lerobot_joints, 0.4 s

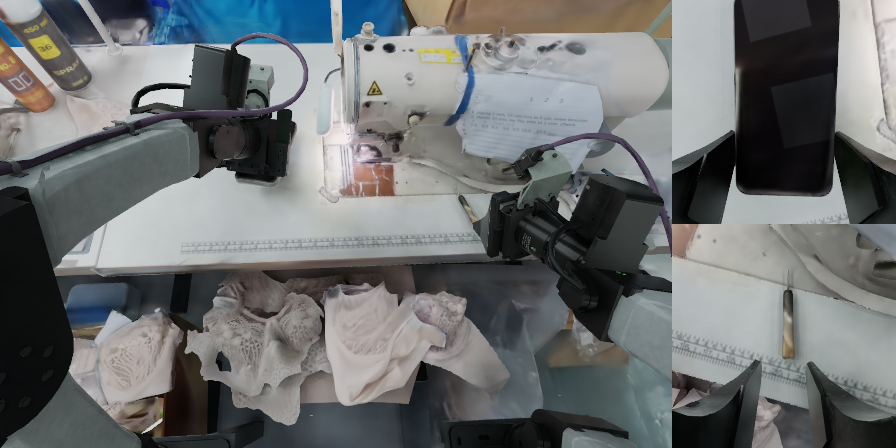R joints -10 74 26 10 -21 -15, 324 -257 55, 79 21 -57, 25 -97 -1, 36. L joints -16 110 75 -16 0 -4, 455 118 60, 60 -18 -78, -22 -97 5, 77. Camera 79 14 575, 43 -4 -90, -5 -100 2
{"right_j1.pos": -10.5, "right_j2.pos": 73.8, "right_j3.pos": 25.6, "right_j4.pos": 10.3, "right_j5.pos": -20.6, "right_j6.pos": -14.6, "right_grip.pos": 42, "left_j1.pos": -15.7, "left_j2.pos": 110.3, "left_j3.pos": 75.2, "left_j4.pos": -15.8, "left_j5.pos": 0.3, "left_j6.pos": -4.0, "left_grip.pos": 88}

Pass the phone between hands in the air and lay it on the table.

{"right_j1.pos": -10.5, "right_j2.pos": 73.8, "right_j3.pos": 25.6, "right_j4.pos": 10.3, "right_j5.pos": -20.6, "right_j6.pos": -14.6, "right_grip.pos": 41, "left_j1.pos": -16.2, "left_j2.pos": 112.9, "left_j3.pos": 74.5, "left_j4.pos": -8.0, "left_j5.pos": -4.3, "left_j6.pos": -4.6, "left_grip.pos": 41}
